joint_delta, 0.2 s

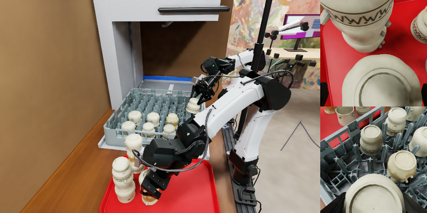R joints 39 41 35 -31 -4 -5, 194 -69 191, 55 57 -62, 72 -69 0, 53. L joints 33 86 52 -29 23 36, 328 374 109, 57 -12 -81, -17 -99 3, 94. Camera 207 764 624, 17 -85 -49, -98 -19 -2

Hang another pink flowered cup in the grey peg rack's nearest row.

R500500500500500500459 L490498495507495503499
